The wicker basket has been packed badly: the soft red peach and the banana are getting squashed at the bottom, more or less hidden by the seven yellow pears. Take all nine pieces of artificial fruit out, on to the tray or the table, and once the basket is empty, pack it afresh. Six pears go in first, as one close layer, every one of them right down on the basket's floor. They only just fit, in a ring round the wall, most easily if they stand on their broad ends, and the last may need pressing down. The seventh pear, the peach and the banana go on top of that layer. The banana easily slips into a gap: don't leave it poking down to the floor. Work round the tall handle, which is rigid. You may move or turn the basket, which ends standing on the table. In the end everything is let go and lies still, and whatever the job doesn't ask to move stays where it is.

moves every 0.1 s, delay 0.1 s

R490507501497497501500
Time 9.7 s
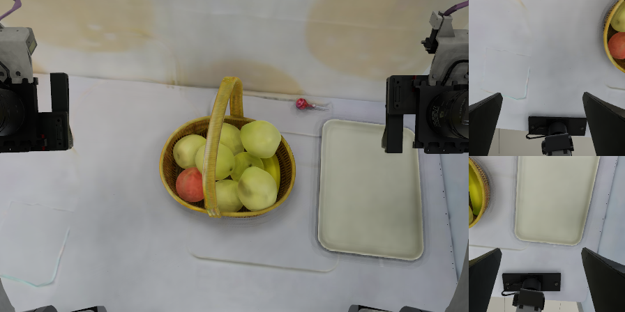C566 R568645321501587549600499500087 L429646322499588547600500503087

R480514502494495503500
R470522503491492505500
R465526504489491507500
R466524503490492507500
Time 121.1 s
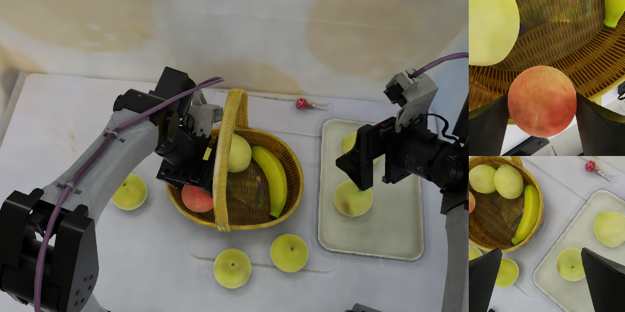C566 R551661325449558563585520550086 L483691324542591498585459467066

L465475543510505503490
L464488537509508503490
L474489528508508502490
L476492530510510502490
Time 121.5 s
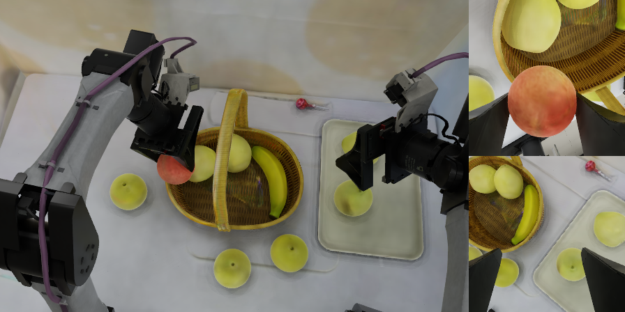C566 R551661325449558563585520550086 L473690332539592498586463464066

L475495532511511502490
L468500536511512503490
L474498528509510503490
L477503527509510503490
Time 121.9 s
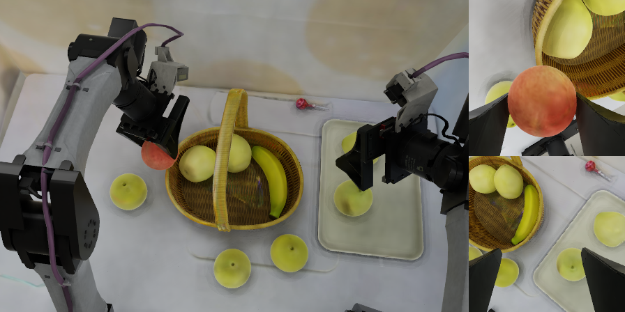C566 R551661325449558563585520550086 L464693340535593498583467454066

L478508527510511503490
L474515530510511504490
L479509527510509503490
L484511523509507503490
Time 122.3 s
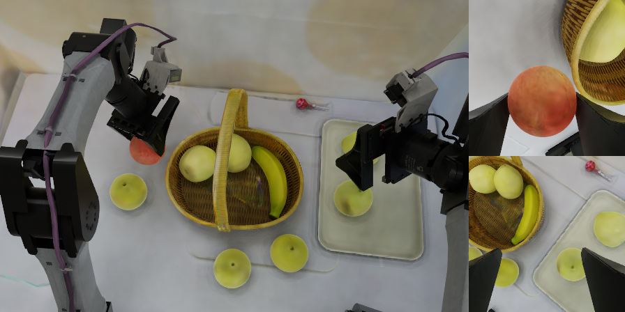C566 R551661325449558563585520550086 L458700344532595496580470448066

L488511522510507502490
L489514519508505502490
L490513511504504502490
L492513506503503501490
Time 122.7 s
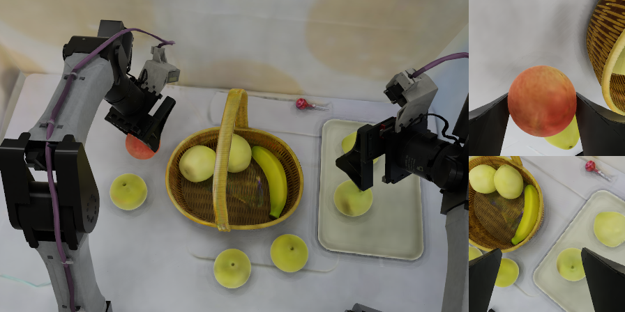C566 R551661325449558563585520550086 L456706349530595500578476442066

L493511506504502501490
L494509506504502500490
L494506506503501500490
L495504506503501500490
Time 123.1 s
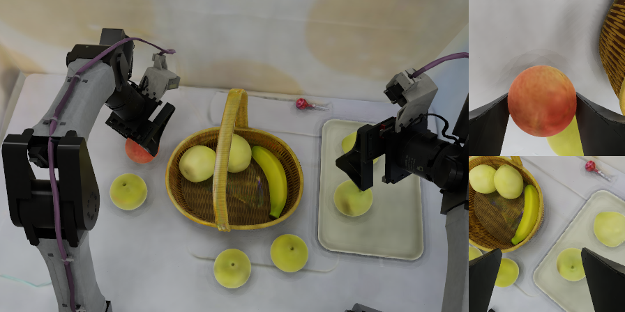C566 R551661325449558563585520550086 L455710349530595500577476441066

L496504506
L497504506503501500490
L497505505
L497505505
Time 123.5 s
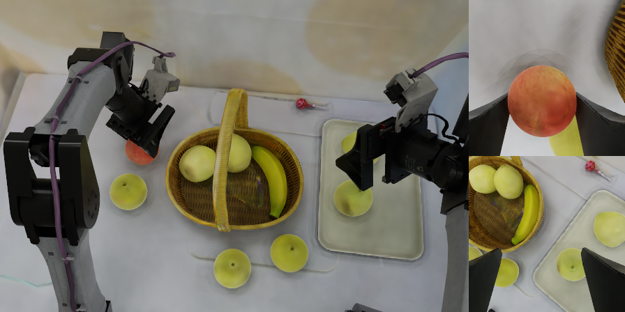C566 R551661325449558563585520550086 L454713349530596501577477440066

L497502505
L497499506
L497498506
L497498506
L497498506
L497498506
L497498506
L497498505
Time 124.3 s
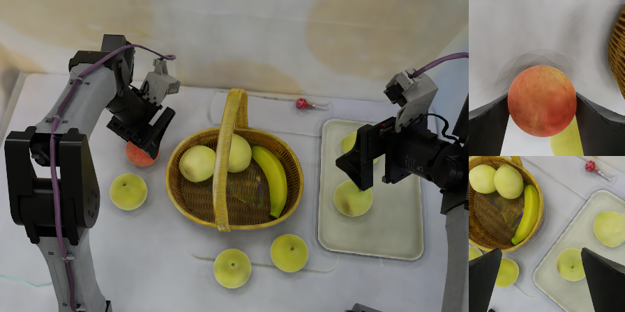C566 R551661325449558563585520550086 L454714349530596501577477440066

L497498505
L498498504
L499498503
L499498503
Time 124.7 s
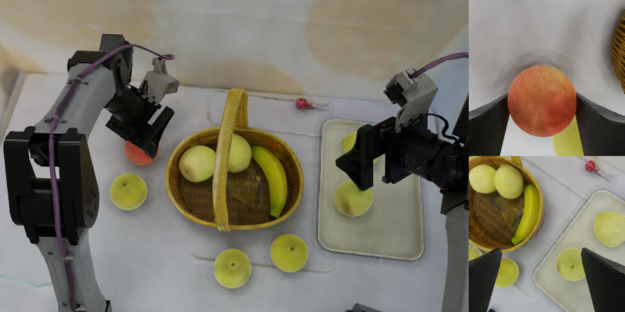C566 R551661325449558563585520550086 L454714350530596502576477440066

L499498503
L500498503
L500498503
L500498503
L499498503
L500498503
L500498502
L500498502
L500498502
L500498502
L500498502
L500498502
L500498502
L500498502501500500520
L500498502501500500520
L500498501501500500514
L500498501
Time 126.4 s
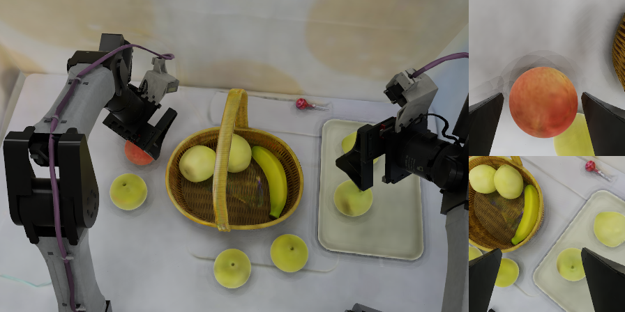C566 R551661325449558563585520550086 L454714350530595503576478439085

hold
L500498499
L497487499500498500500
L494476498500496500500
L494466497500490499500
L497458501502485499500
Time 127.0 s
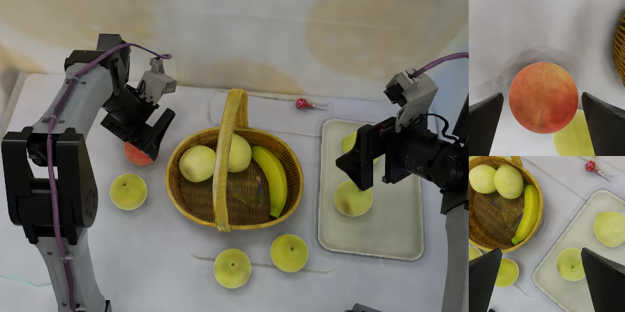C566 R551661325449558563585520550086 L452712348530596500579475444085

L502456501503479499500
L506454500504474499500
L509458498504471498500
L510464493502470498500
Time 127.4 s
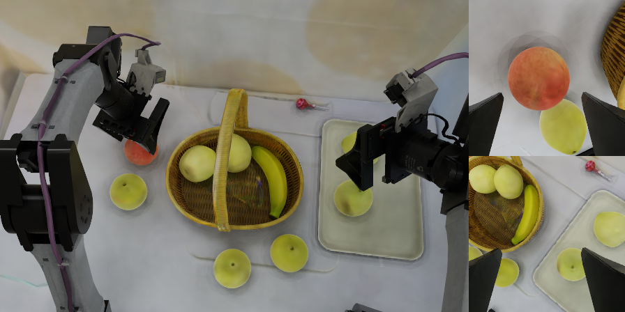C566 R551661325449558563585520550086 L452704349529595507588476459085

L512473490500469498500
L513479489499469498500
L515480489498469498500
L516480488499469498500
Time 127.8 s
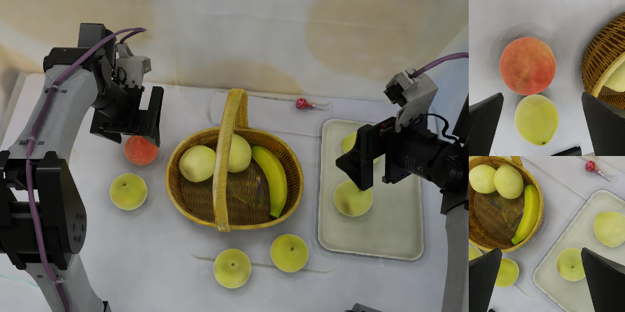C566 R551661325449558563585520550086 L455699346527595515596474490085

L518480489500469498500
L518480488499469499500
L518481489499469499500
L518482489500469499500
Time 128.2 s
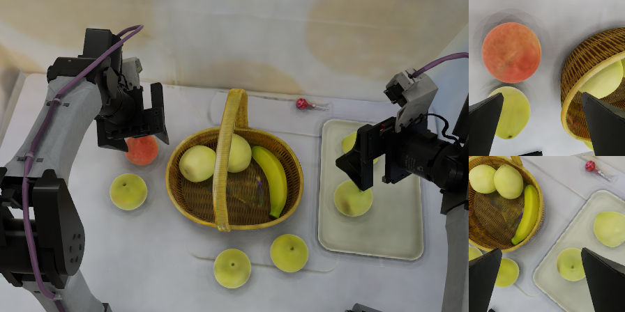C566 R551661325449558563585520550086 L459697344523595520595474514085

L518483489500468498500
L517483489500468498500
L518484490500468498500
L518485489500468499500
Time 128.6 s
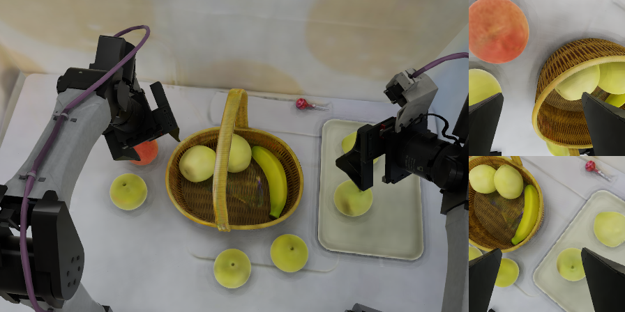C566 R551661325449558563585520550086 L466695340517595524586473544085

L519486489500467499500
L519486490501467499500
L518486491502467498500
L518486491502467498500
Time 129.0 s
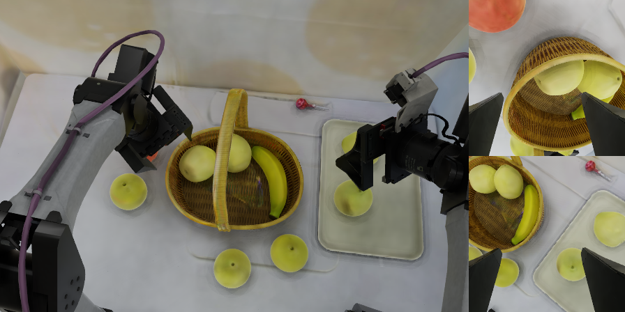C566 R551661325449558563585520550086 L472693337511596526572474564085

L518487490502467498500
L518488490501466499500
L516489489501467499500
L515490489501467499500
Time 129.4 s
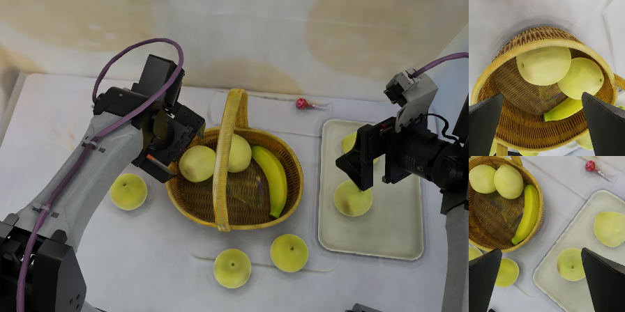C566 R551661325449558563585520550086 L480692334504596527548474584085

L512490491502470499500
L510492492502473499500
L505496496503479499500
L502500498503484500500
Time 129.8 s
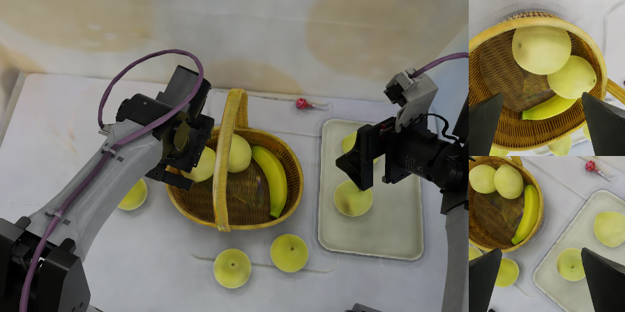C566 R551661325449558563585520550086 L485692333499596527530474592085

L499500498502489500500
L499500499503493500500
L499501500502496501500
L499503499502497501500
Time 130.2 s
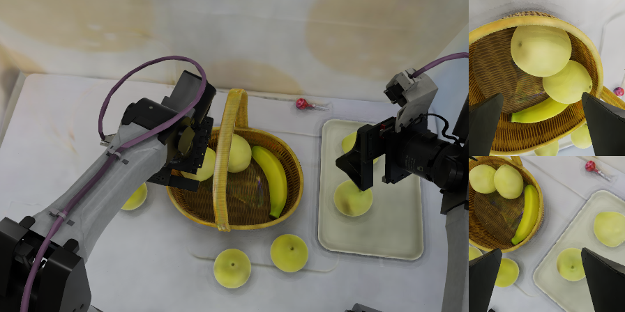C566 R551661325449558563585520550086 L484694333497596528523474594085

L499504500
L498507499
L498505498
L498502497
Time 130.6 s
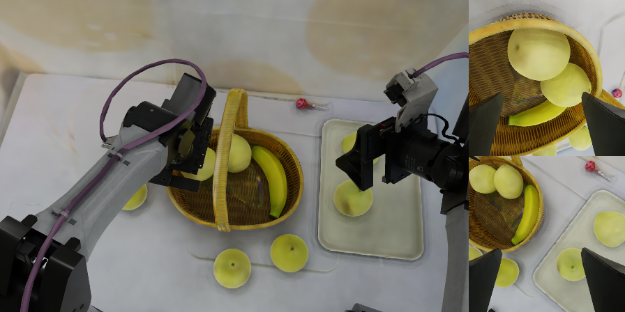C566 R551661325449558563585520550086 L485696334498596529522472593085

L498501497
L498501497
L498501497
L498501497
L498501498
L499500498
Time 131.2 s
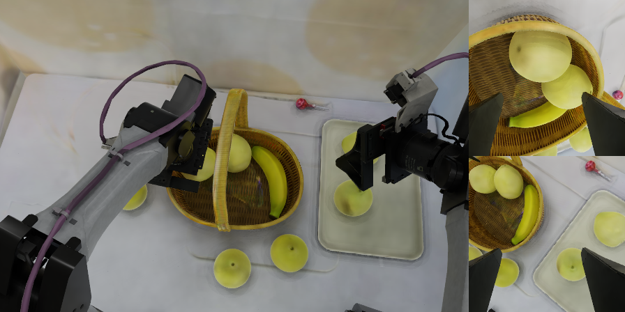C566 R551661325449558563585520550086 L484696334497596529521472594085

hold
L500499498
L500499499
L500498499
L500498498
L500498498
L500498498
L500498498
L500498498
L500498499
L500498499
L500498499
